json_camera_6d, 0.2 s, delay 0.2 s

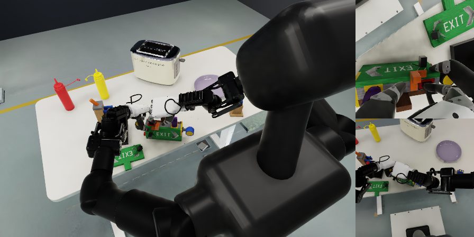R -78 21 895, -26 64 73, -96 -23 -14, 26, tips -21 117 185, -22 165 203, -34 117 152, -55 123 145, -76 129 139. L -123 27 956, 46 66 60, 22 -74 64, 46, tips 20 124 171, 22 203 183, 30 145 130, 52 150 125, 74 154 119. Camera 811, 0 -66 -75
{"right": {"position": [-0.078, 0.021, 0.895], "rotation": [-0.080, 0.735, -0.673, -0.962, -0.234, -0.142], "gripper": 0.026, "thumb": [-0.021, 0.117, 0.185], "index": [-0.022, 0.165, 0.203], "middle": [-0.034, 0.117, 0.152], "ring": [-0.055, 0.123, 0.145], "little": [-0.076, 0.129, 0.139]}, "left": {"position": [-0.123, 0.027, 0.956], "rotation": [-0.862, 0.165, 0.480, 0.216, -0.736, 0.641], "gripper": 0.046, "thumb": [0.020, 0.124, 0.171], "index": [0.022, 0.203, 0.183], "middle": [0.030, 0.145, 0.130], "ring": [0.052, 0.150, 0.125], "little": [0.074, 0.154, 0.119]}}

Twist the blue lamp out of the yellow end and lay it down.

{"right": {"position": [-0.011, 0.009, 0.865], "rotation": [-0.235, 0.466, -0.853, -0.927, -0.370, 0.053], "gripper": 0.033, "thumb": [-0.021, 0.118, 0.184], "index": [-0.022, 0.165, 0.203], "middle": [-0.034, 0.117, 0.152], "ring": [-0.055, 0.123, 0.145], "little": [-0.076, 0.129, 0.139]}, "left": {"position": [-0.123, 0.027, 0.956], "rotation": [-0.862, 0.165, 0.480, 0.216, -0.737, 0.641], "gripper": 0.000, "thumb": [0.020, 0.124, 0.171], "index": [0.022, 0.203, 0.183], "middle": [0.030, 0.145, 0.130], "ring": [0.052, 0.150, 0.125], "little": [0.074, 0.154, 0.119]}}
